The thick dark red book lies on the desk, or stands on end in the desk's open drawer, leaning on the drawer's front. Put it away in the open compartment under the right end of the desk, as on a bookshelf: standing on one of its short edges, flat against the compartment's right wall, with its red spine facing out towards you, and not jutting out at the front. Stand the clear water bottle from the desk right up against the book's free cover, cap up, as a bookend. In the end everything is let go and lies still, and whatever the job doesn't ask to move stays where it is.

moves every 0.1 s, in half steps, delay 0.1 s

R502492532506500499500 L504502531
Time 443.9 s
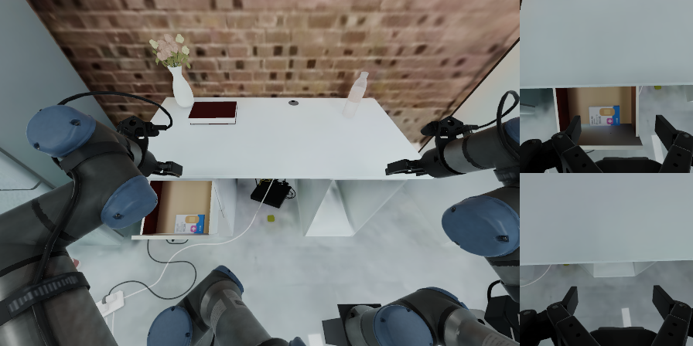C550 R611612344500587549600501498088 L428611341498588548600503500087

R503486563511500499500 L510502564
R508476609520500500500 L517504611502500499500
R510468628524500500500 L519504633504498500500
R510464648529498500500 L520508650
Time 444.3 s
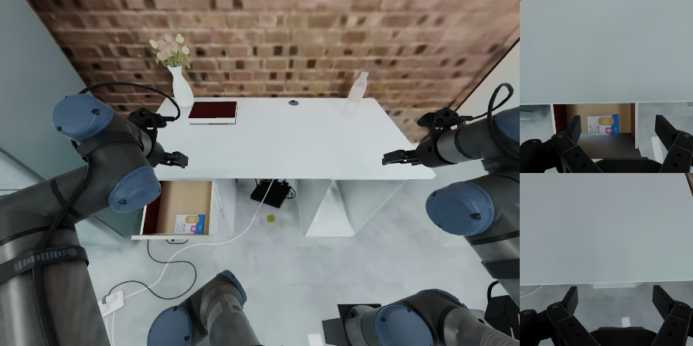C550 R612609357500583556600501499088 L430612354498587549600503500087

R510462648529498500500 L521506652504500500500
R509464650529498500500 L522506653504500498500
R511464650529500500500 L522506653505500497500
R509464650529500500500 L522506653
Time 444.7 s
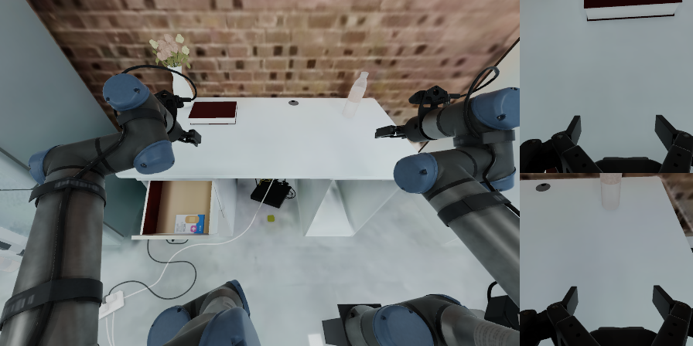C550 R613603384500572570600501500088 L434613381498586551600502500087

R511462650529500500500 L522506653504498500500
R509464650528500498500 L523506655
R512464651528500498500 L522508653504498500500
R510464646526500499500 L522506653504500498500
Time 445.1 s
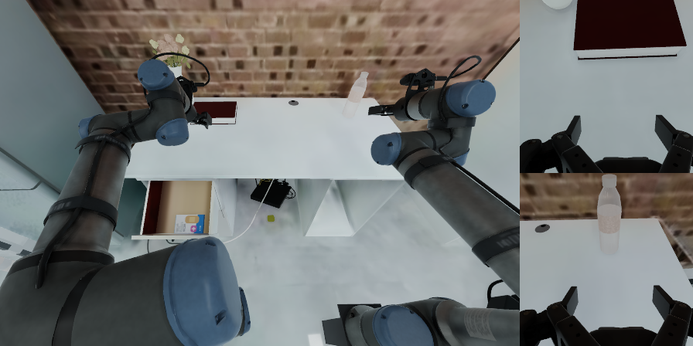C550 R615596411500558581600500500088 L438614409498585553600502501087

R512466642527498501500 L524508653505500497500
R508472616522498500500 L523508655
R507478594518500500500 L522510653504500500500
R503486547509500500500 L522508653
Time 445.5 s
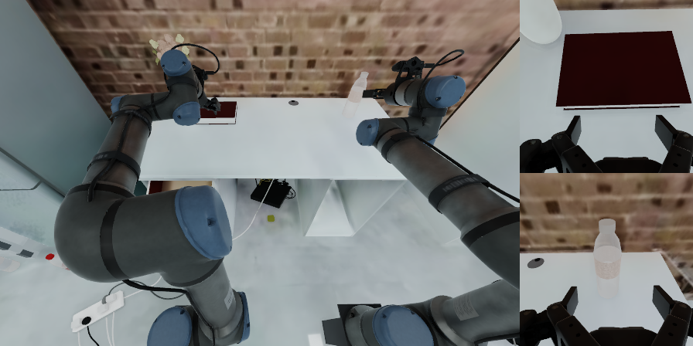C550 R617591435499545589600500501088 L442615437499583556600501501087

R503494521 L524508653504498500500
L523510651
L522512644504498498500
L519510619
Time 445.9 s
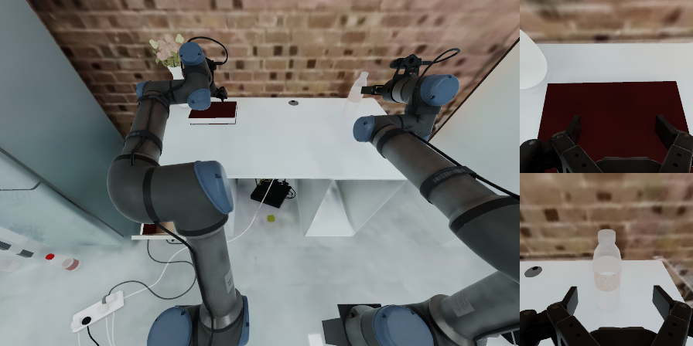C550 R617590439499542591600500501088 L446616464498582558600501502087

L514508595
L508506549
L503504521
L502504499
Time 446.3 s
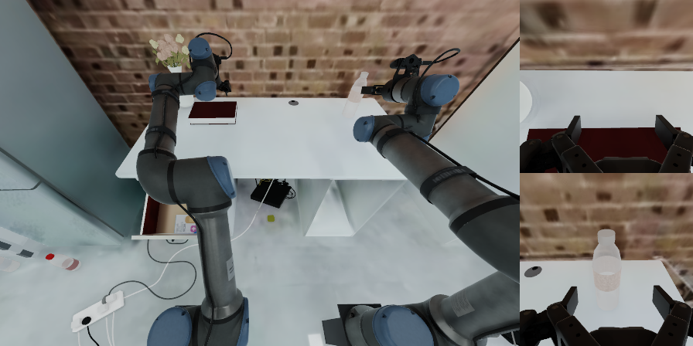C550 R617590439499542591600500501088 L448617480498581558600500503087

hold
L500496500
hold
hold
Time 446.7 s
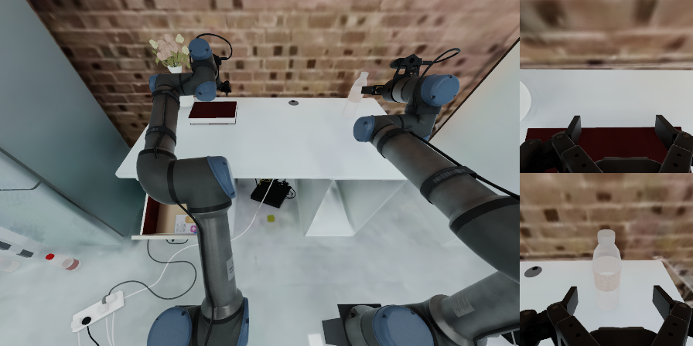C550 R617590439499542591600500501088 L448618480498581558600500503087

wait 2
R495514522 L500512509
R491528542 L497528517
R488544568 L496542524
R484546574 L496546524
R488542572 L497544521
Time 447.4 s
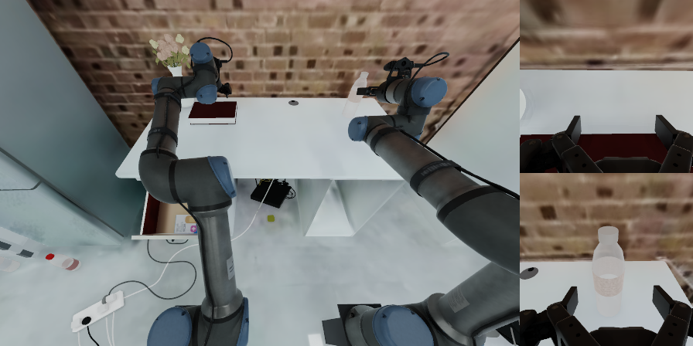C550 R616595447499542591600500501088 L447622482498581558600500503087

R490532562 L499538521497500499500
R494522558 L500534518
R496518557 L500536518496500500500
R498516556 L501526511
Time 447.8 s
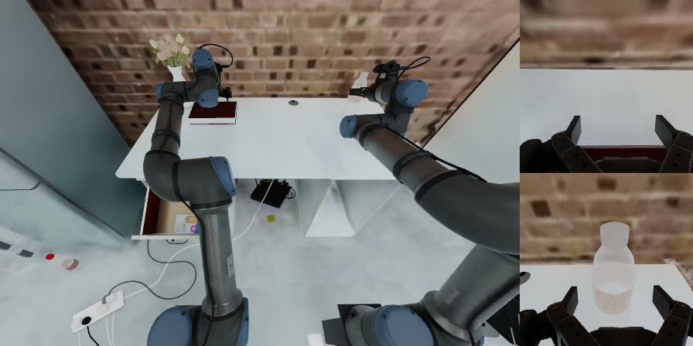C550 R615600458499542591600500501088 L447628486499582557600500503087

R499516554 L501514506
R498510534 L502506499
R499506516 L500504500
L500504500
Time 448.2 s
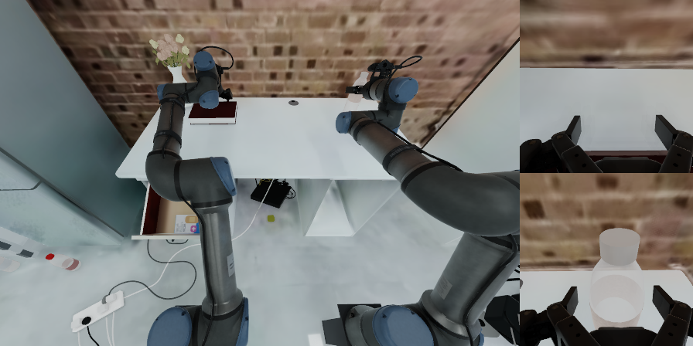C550 R614602466499542591600500501088 L447630487498582557600500503087

hold
hold
hold
R502502499500500500460 L501502488497500499500
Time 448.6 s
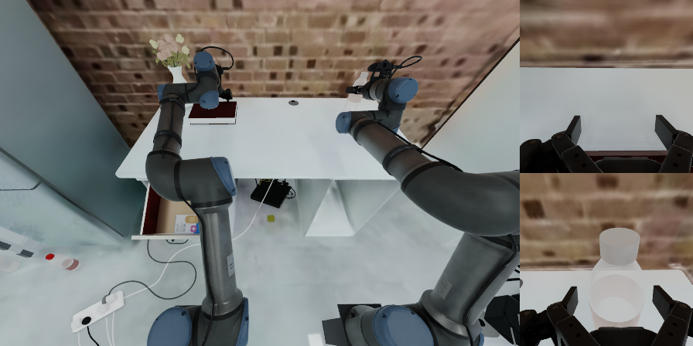C550 R614602466499542591600500501088 L447630487498582557600500503087

R502502499500500500460 L502502477
R501502497500500500460 L503500461491500500500
R499502498500500500460 L504496456489500501500
R501502497500500500460 L507498446482500500500
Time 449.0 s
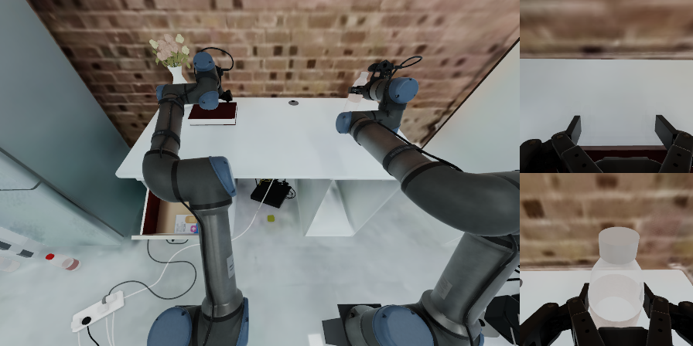C550 R615602466499542591600500501060 L447631482499584554600500503087

R499502498500500500460 L511498439482500500500
R492476488500500500460 L515498433479500499500
R484448481 L516498431479500499500
R451438448500496500490 L517498428478500500500
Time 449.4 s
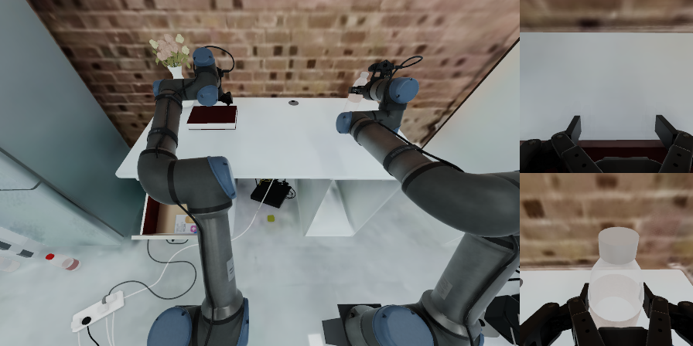C550 R614601465499543590600500501059 L449631472499590544600500503087

R425442425500492500490 L516496426478500500500
R399472400500486500490 L517496428478500500500
R396484397500486500490 L517498428479500499500
R393496391503484501490 L517498428480500500500
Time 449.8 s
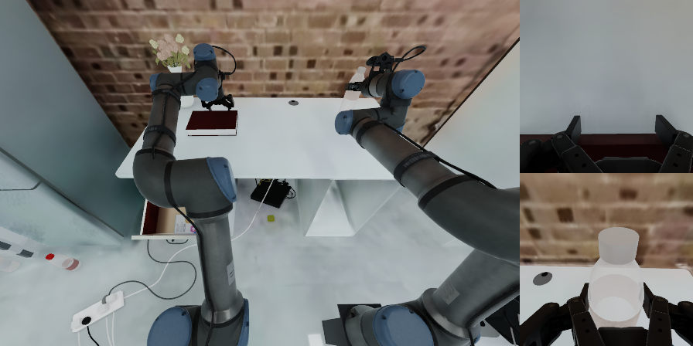C550 R601593451495543590600500506059 L452631459499595530600500502087

R394494393503484501490 L516500426478500500500
R395494395503484501490 L517498428478500500500
R392494394500484500490 L518498430478500500500
R394494393500484500490 L520496431480504500500
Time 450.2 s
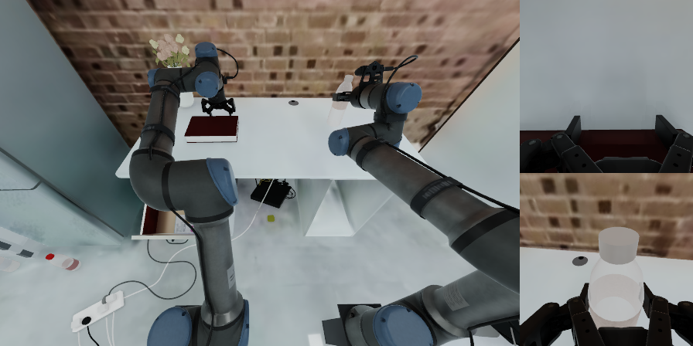C550 R582593432486543589599500516059 L455631446500599517600500502087

R394496393500484500490 L523498432479510501500
R395496395503486501490 L529498435479518501500
R395498395501486502490 L533498438479524501500
R409504406501488502490 L533496440483530501500
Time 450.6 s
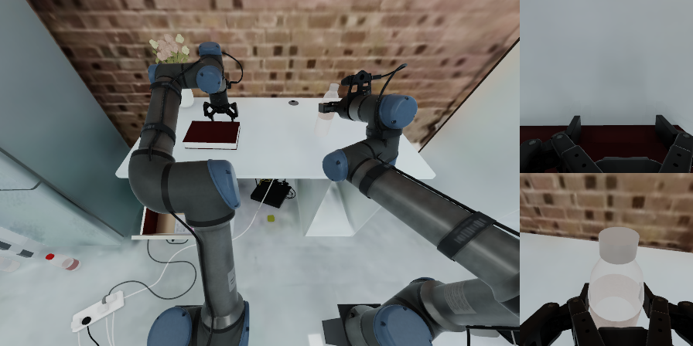C550 R563593413477543587597500525060 L459632434500600503600500495087

R422510420500488500490 L533498438485534501500
R445526444502494499490 L532496436492534502500
R459536460 L529496435494534501500
R482530480 L524496433498534501500
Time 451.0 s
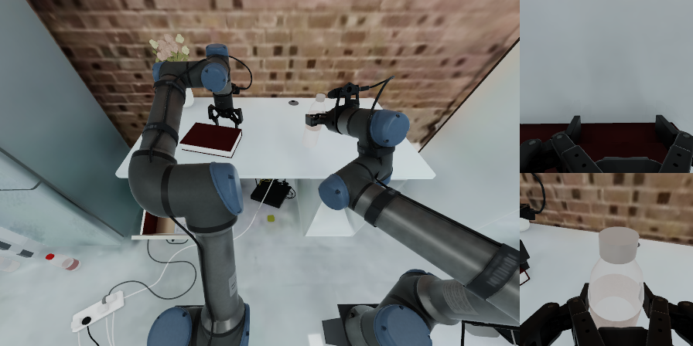C550 R550597400472543586595499531059 L465632423499600495597500475087

R491512491 L520496435500534500500
R500496500 L517498432502534499500
L515496433502534499500
L509496440500530500500
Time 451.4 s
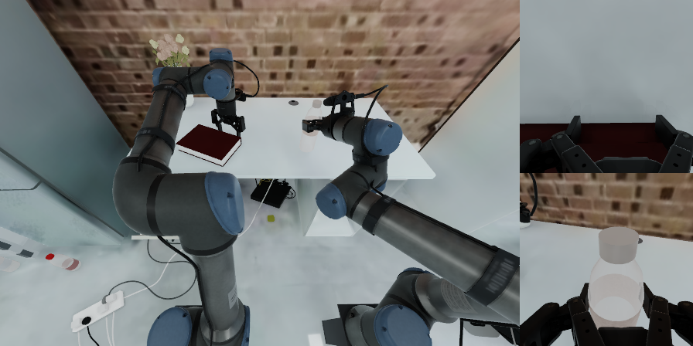C550 R548600399472543586595499531059 L468632411498600495589500455087

L507496450501524502500
L502498472501512502500
L501498488
hold
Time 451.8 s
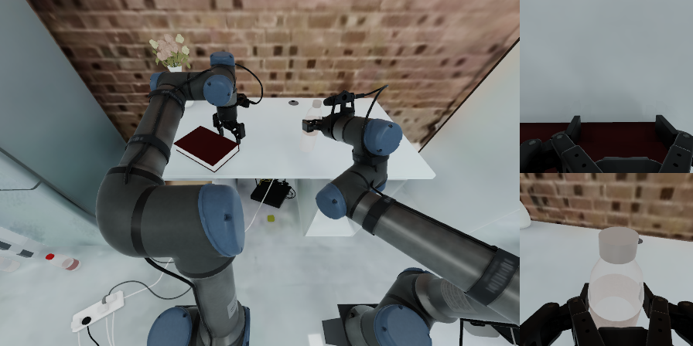C550 R548599399472542586595499531059 L469631403497600495583500444087

hold
R500502500 L499498489500506500500
R500506500 L498498477500512500500
R500510500 L495498461500520500500
R501514497 L491496453500522500500
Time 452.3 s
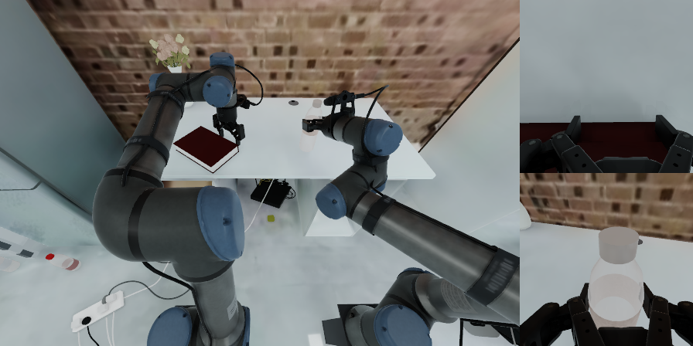C550 R548599399472542586595500531059 L469631401497600495580500440087

R501510497 L486496447500526500500
R500508500 L483496442500528500500
R500502500 L478498440500530500500
L478498440500532500500
